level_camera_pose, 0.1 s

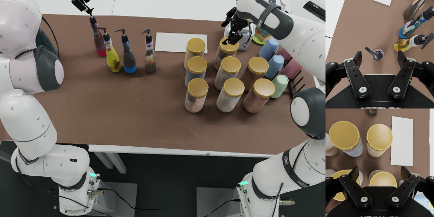R 268 824 770, -40 90 14, 2 -15 99, 88. L -323 764 877, 41 91 9, 26 -2 -97, 71. Camera 1077, 0 90 44, 100 0 0
R567706442460590514502485599088 L419691469541591509526498403071

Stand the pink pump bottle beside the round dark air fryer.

R568704441459590512501487599088 L414693468545589512527500404072
